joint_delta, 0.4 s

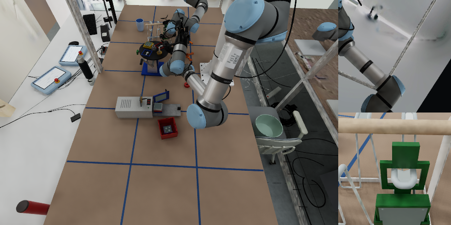R joints 29 -64 105 -128 82 142, 430 -376 91, 16 -68 -71, -97 -23 0, 85. L joints -36 -117 -100 -216 -110 -153, 309 96 493, -12 -94 31, 50 21 84, 72. Camera 377 1107 1048, 1 -55 -83, -100 -3 1

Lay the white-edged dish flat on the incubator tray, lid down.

R495514503481499504501 L500500500500500500501
